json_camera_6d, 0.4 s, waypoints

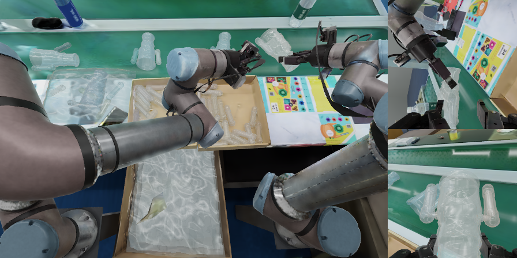R 366 -284 770, -51 -27 82, 84 -37 40, 60. L 197 -224 653, 76 -23 61, -38 60 70, 50. Camera 757, 2 -35 -94
{"right": {"position": [0.366, -0.284, 0.770], "rotation": [-0.194, -0.888, -0.416, 0.836, -0.372, 0.403], "gripper": 0.060}, "left": {"position": [0.197, -0.224, 0.653], "rotation": [0.527, 0.766, -0.368, -0.381, 0.600, 0.703], "gripper": 0.050}}

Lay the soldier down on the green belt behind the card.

{"right": {"position": [0.444, -0.343, 0.906], "rotation": [-0.365, -0.785, -0.501, 0.824, -0.522, 0.218], "gripper": 0.020}, "left": {"position": [0.197, -0.224, 0.654], "rotation": [0.527, 0.766, -0.368, -0.381, 0.600, 0.704], "gripper": 0.050}}
